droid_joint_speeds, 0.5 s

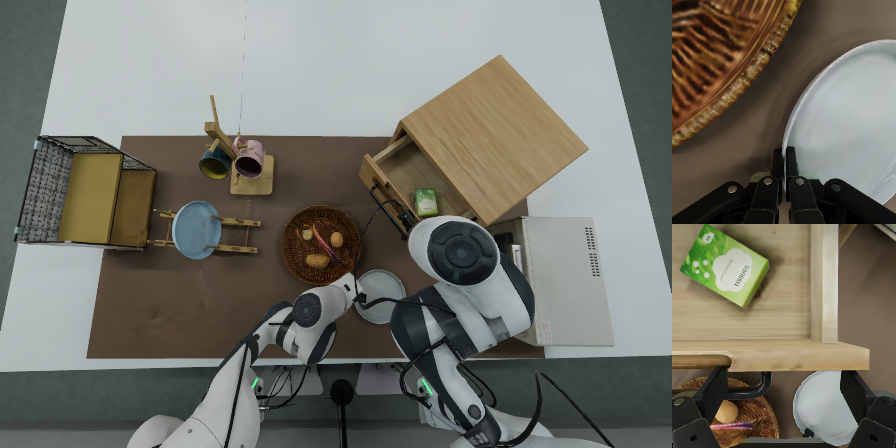R joints 14 -2 11 -106 -14 104 85, 525 -199 284, 15 -21 -97, -82 -57 0, 87. L joints -25 9 -26 -135 -29 155 -18, 354 -53 21, -3 -37 -93, -7 -92 37, 5. Camera 465 13 868, 16 -1 -99, -1 -100 1

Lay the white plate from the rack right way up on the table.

[0.00, 0.00, 0.00, 0.00, 0.00, 0.00, 0.00, 0.00, 0.00, 0.00, 0.00, -0.01, 0.00, 0.02, 0.00, 0.98]
